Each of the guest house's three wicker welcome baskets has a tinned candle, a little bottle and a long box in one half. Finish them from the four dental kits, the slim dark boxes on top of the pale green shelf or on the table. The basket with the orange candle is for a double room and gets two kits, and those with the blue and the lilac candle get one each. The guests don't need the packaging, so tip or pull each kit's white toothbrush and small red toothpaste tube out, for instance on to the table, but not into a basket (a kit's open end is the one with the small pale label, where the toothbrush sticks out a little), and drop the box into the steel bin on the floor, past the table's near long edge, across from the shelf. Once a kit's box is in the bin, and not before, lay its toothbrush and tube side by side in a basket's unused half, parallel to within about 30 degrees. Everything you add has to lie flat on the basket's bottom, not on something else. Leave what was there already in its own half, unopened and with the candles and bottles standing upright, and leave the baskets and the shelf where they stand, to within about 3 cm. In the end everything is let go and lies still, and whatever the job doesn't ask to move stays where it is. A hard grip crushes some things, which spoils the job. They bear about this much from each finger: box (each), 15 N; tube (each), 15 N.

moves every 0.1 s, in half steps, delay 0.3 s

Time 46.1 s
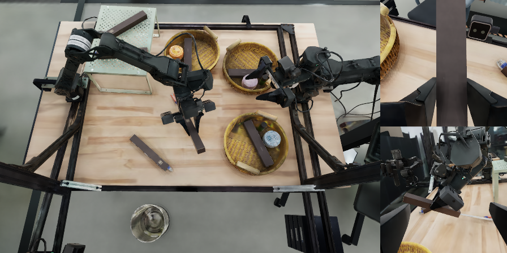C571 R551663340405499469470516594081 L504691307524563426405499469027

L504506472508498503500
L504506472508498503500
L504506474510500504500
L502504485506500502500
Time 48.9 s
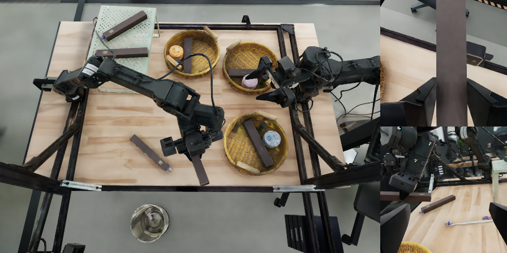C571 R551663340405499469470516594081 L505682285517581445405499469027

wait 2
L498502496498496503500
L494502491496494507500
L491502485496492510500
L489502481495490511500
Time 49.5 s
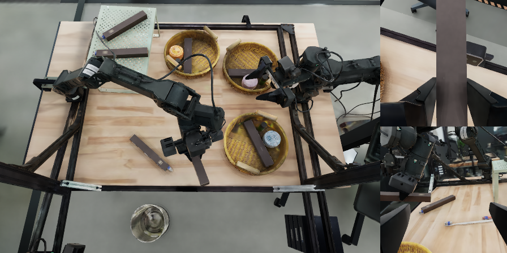C571 R551663340405499469470516594081 L505682285517582445405498468027

L486504477493488515500
L483506475493486519500
L479506470493484522500
L477506466492482523500
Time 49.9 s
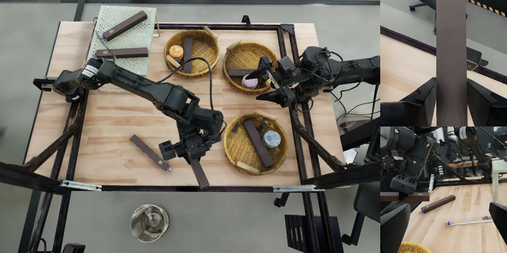C571 R551663340405499469470516594081 L503683281515581443408490462027

L474506462491482525500
L473508461491480530500
L471508460492478531500
L468506458491476532500
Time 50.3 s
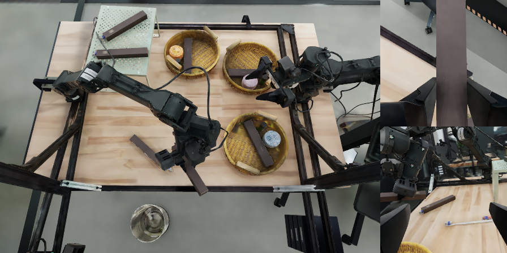C571 R551663340405499469470516594081 L499684274509580440416474452027

L466506457492476535500
L461508454492476538500
L460508455494474539500
L460510455496474540500
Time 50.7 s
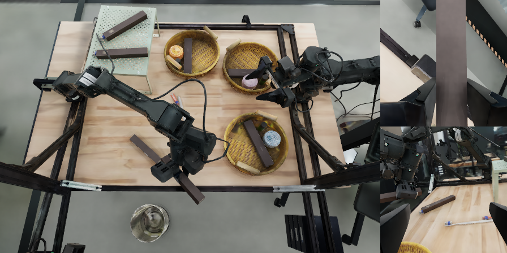C571 R551663340405499469470516594081 L493686266502578437434454441027

L458508454498474541500
L454508454498474544500
L452508455498474544500
L451510457500474545500
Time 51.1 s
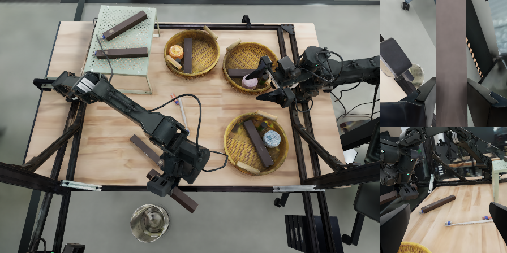C571 R551663340405499469470516594081 L484687257493575435460438432027

L451512457503474547500
L449508458504474545500
L449506461505474544500
L448508462507476545500
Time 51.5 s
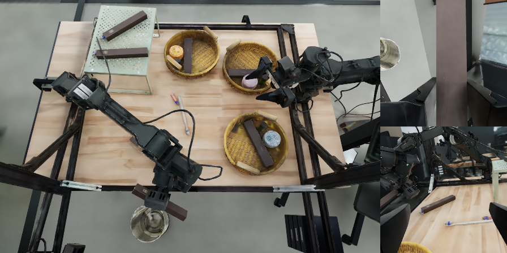C571 R551663340405499469470516594081 L475689248483572433494431427027

L450506463507478545500
L450506466510478544500
L449506468511478543500
L451506469512478541500
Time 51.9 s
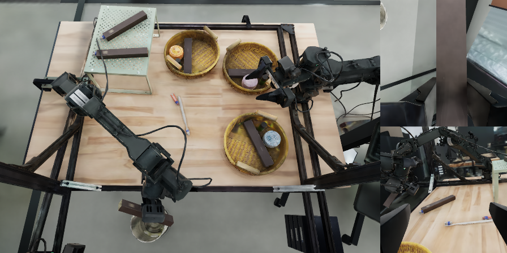C571 R551663340405499469470516594081 L465690241474569433527438426027

L453506470512480541500
L457508475513482539500
L457506478512482536500
L459504479512484534500
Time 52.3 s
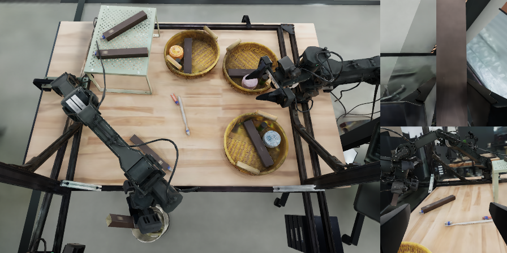C571 R551663340405499469470516594081 L455691234465566433554456428027

L461506480513486532500
L464502482513488527500
L466504486513488525500
L471504486511490524500
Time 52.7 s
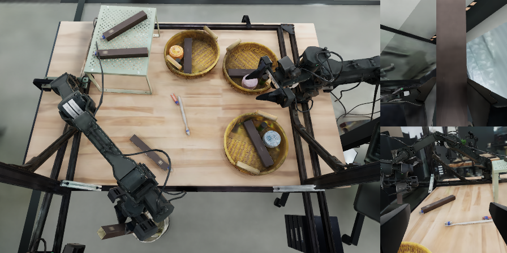C571 R551663340405499469470516594081 L447693230457563435570477433027

L474504488510492521500
L479500492508492517500
L483502494506494513500
L489502495504496509500
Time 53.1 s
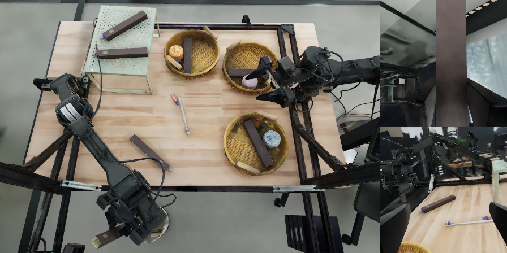C571 R551663340405499469470516594081 L441694227452561437577495437027

L492500497504498505500
hold
hold
hold
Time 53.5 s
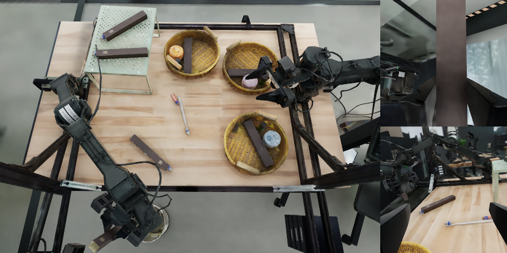C571 R551663340405499469470516594081 L438694226450560437579502439027

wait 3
R497498501498500496500
R496490502495502490500
R493484503492504486500
R491482504490504482500
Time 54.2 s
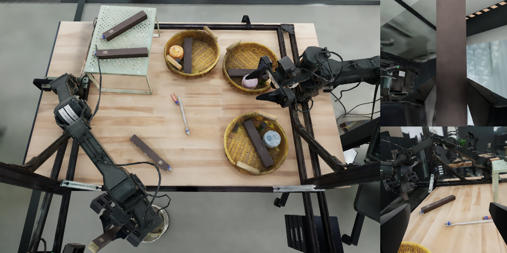C571 R551663340405500469470517594081 L438694226450560437580502439027

R485478505487506480500
R481474507485508476500
R477474507485510471500
R470474507484512469500
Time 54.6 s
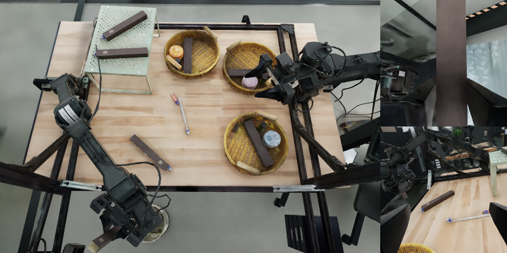C571 R549660340404509472475527593081 L438694226450560437580502439027

R463474505481512467500
R458476506482514465500
R452478508483518463500
R446482506481520462500
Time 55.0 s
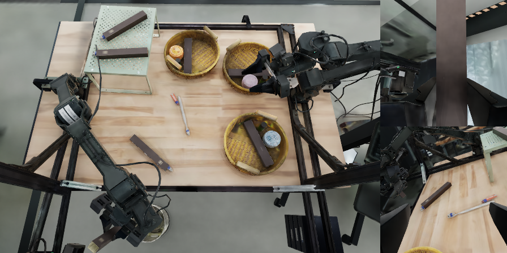C571 R543655342406526477489541590081 L438694226450560437580502439027

R440490505483522460500
R436494504484524461500
R433500505486526463500
R430512503487528461500
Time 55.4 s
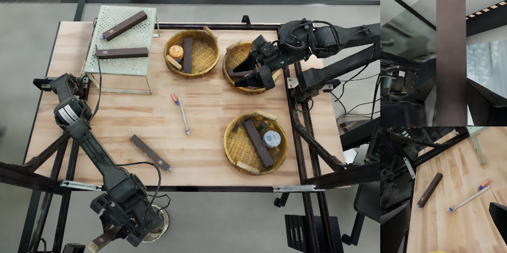C571 R532653343415550484515552584081 L438694226450560437580502439027

R429518500489528462500
R429526500492530464500
R431534501494530465500
R435542501495530466500
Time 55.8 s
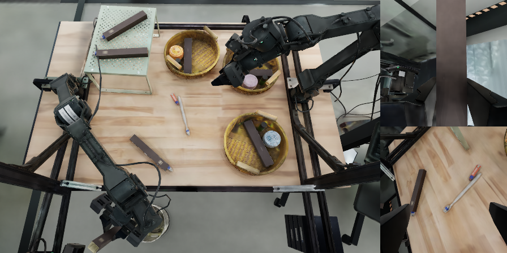C571 R518655343429570494544551574081 L438694226450560437580502439027

R439550499497528467500
R442554501500528469500
R450560501501528472500
R457562501504528474500
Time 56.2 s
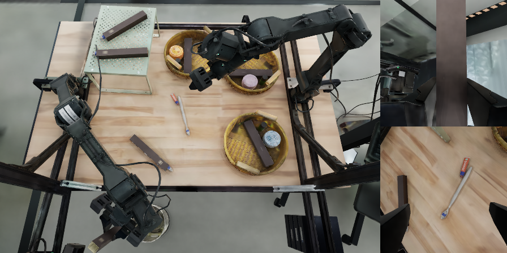C571 R505664343448585504569539561081 L438694226450560437580502439027

R463562502505526477500
R468560501506524480500
R475558503505522482500
R480554502506518483500
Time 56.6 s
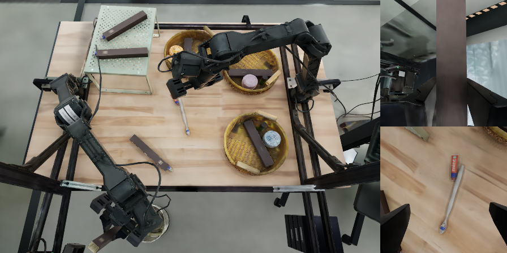C571 R496677343467593515585523547081 L438694226450560437580502439027

R485548502505516484500
R489542502505514489500
R493534503505510492500
R496524502504508493500
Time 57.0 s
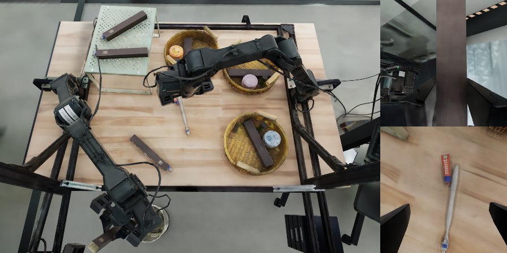C571 R492689344481596522593510536081 L438694226450560437580502439027

R497512501
hold
hold
hold
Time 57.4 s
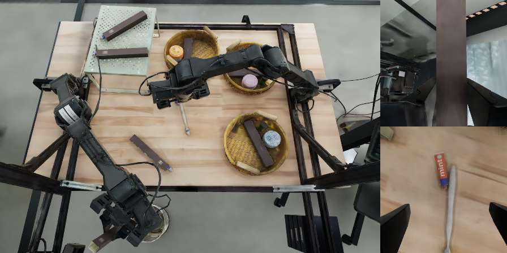C571 R491694344487596526595505530081 L438694226450560437580502439027

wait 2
R501512498501502498460 L502500501500500500530
R503524495500502496460 L502500501500500500530
R505530492500504496464 L500498500498500499520
R503524492499504497483
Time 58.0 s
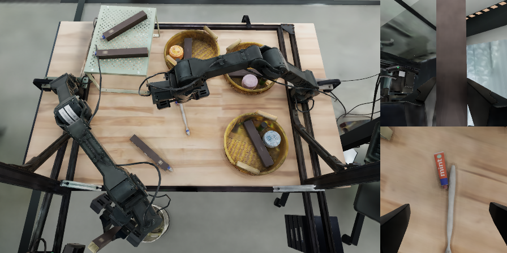C571 R491694344487596526595505530069 L438694226450560437580502439036

R504526493500504496493
R504528493
R504530490500504496500
R504530493499504494500
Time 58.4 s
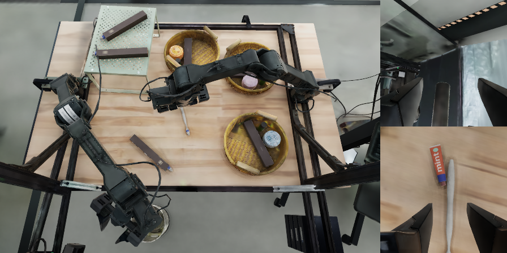C571 R492700343490596527596502527033 L438694226450560437580502439056

R504528493499504494500
R503530492
R502530494501502498500
R502532497500502496500
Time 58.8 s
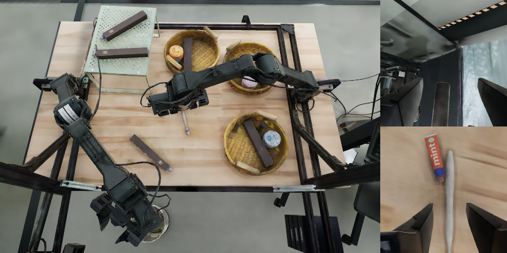C571 R493705341494596527597499525032 L438694226451560437580502439056

R502524497
R501522498
R500522500
R500516500
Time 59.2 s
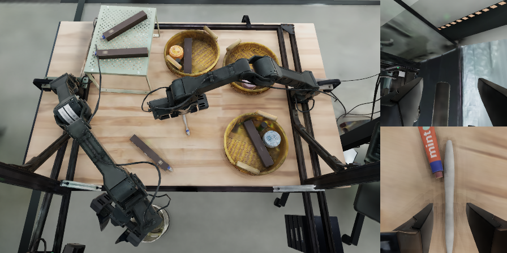C571 R493711341496596527597497524032 L438694226451560437580502439056

R501508498
R503506499
R503506499500500500468
R502506501500500500468
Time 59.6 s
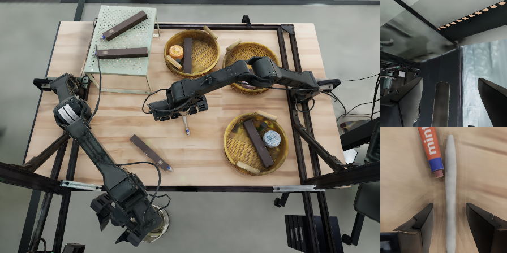C571 R493713340496596527597497524032 L438694226451560437580502439056

R503506499499500497481
R501506498499500497492
R500504500500500500492
R500502500500500500492
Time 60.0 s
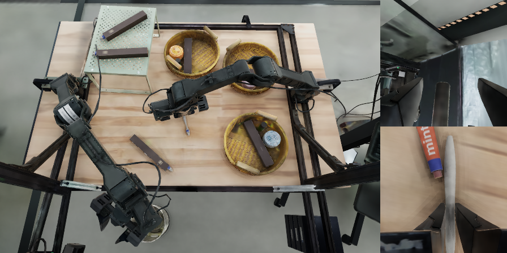C571 R493713341496596528597497524010 L438694226451560437580502439056

R501496498
R503490499
R502484501
R500484500
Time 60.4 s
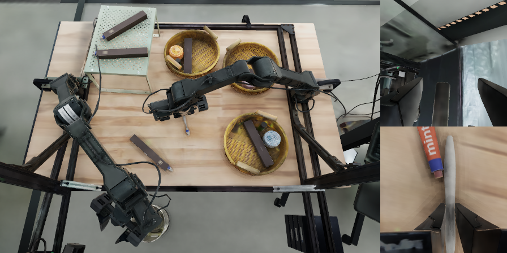C571 R493713341496596528597497524010 L438694226451560437580502439056

R498482499
R498486499
R499486502
R499486502
